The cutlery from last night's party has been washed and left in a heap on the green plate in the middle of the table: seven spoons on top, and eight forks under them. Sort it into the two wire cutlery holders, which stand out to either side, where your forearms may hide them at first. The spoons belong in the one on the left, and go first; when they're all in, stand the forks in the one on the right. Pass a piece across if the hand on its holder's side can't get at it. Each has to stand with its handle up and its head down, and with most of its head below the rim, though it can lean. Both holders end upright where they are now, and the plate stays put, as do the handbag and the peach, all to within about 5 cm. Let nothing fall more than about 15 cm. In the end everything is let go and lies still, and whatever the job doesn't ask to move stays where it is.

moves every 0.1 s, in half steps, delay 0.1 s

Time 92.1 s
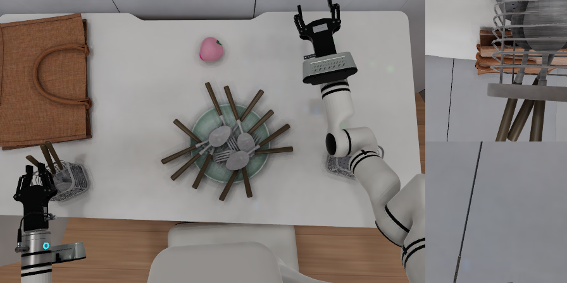C578 R549677366488505599596476513062e569636247 L390681275485508598401506484025e397621188

hold
hold
hold
L500474502
L500448502
L494430498
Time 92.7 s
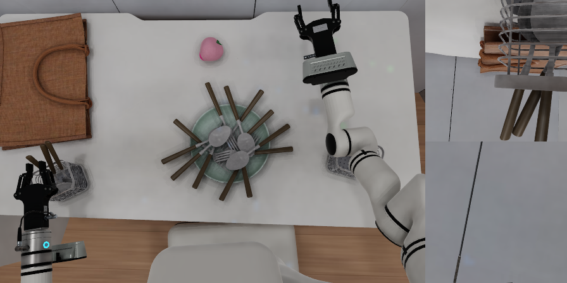C578 R549677366488505599596476513062e569636247 L391678276485508599401506485026e395619187

L494426496
L494456498
L496488498
hold
hold
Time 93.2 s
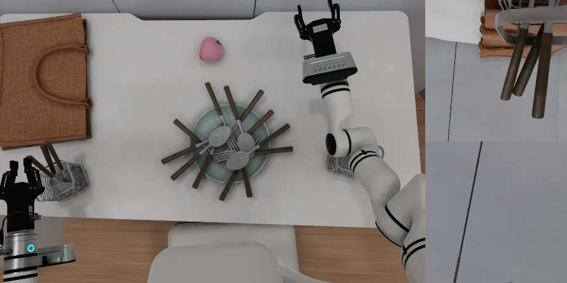C578 R549677366488505599596476513062e569636247 L390666276485508599401506484026e390609184

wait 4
L527502512496506500500
L555502523492510502500
L551498521494508500500
L551500521494508498500
L561504524492512500500
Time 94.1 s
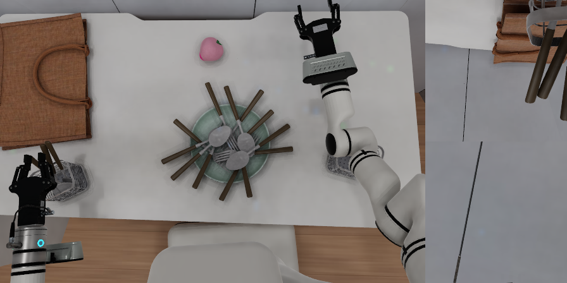C578 R549677366488505599596476513062e569636247 L399667279490513599401504489026e389608184

L571502526492512500500
L543502517494508500500
L545504517494508498500
L559510519492510502500
L573508524492512500500
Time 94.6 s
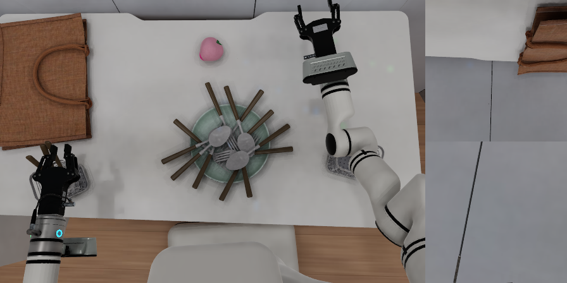C578 R549677366488505599596476513062e569636247 L413668284498520598400502498026e388608186

L547506517494508498500
L547506515494508498500
L561512518492512502500
L573512520492514500500
L545506515496508498500
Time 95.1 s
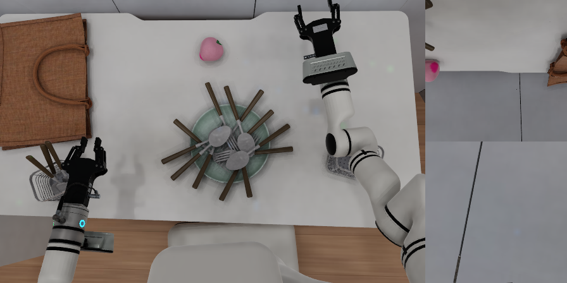C578 R549677366488505599596476513062e569636247 L428671288507528596400501508026e389611188

L547508515496508498500
L561514516492512502500e512524507
L573514518490512499500
L545508513494506498500
L547508513496508496500
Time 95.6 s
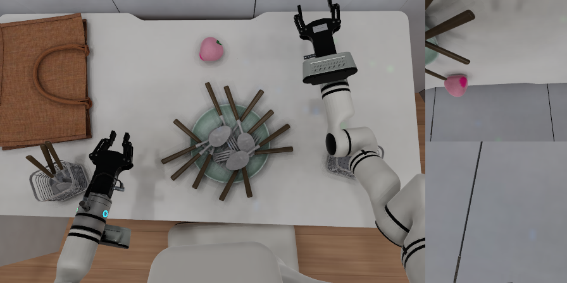C578 R549677366488505599596476513062e569636247 L442675291516534593401500517026e391616190

L561514514494514502500
L573516516490514501500
L547508511494508498500
L549508511494508496500
L561518512492514504500
